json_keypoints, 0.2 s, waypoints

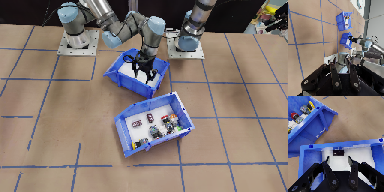R 370 48 95, 29 -18 -94, -54 -84 0, 68. L 270 602 381, 0 -71 -71, -1 -71 71, 40. Camera 870 12 807, -49 6 -87, 2 100 6
{"right": {"points": [335.4, 70.3, 207.5, 394.2, 85.3, 95.0, 346.3, 11.2, 94.7]}, "left": {"points": [270.3, 686.5, 466.0, 269.6, 580.6, 402.3, 269.9, 623.0, 359.9]}}

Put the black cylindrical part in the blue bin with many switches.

{"right": {"points": [346.8, 61.0, 171.3, 405.0, 77.1, 58.7, 358.8, 2.4, 58.4]}, "left": {"points": [270.1, 686.8, 465.9, 269.4, 580.9, 402.0, 269.8, 623.1, 359.9]}}
